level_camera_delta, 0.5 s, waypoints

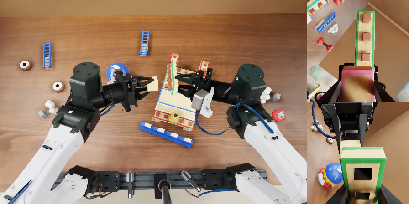R 70 510 224, -95 11 28, 9 -80 60, 31. L -7 518 218, 89 27 36, -1 -78 62, 30. Camera 780, 0 95 30, 100 0 0

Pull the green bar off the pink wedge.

R502504498500505496469 L503490498503498503470
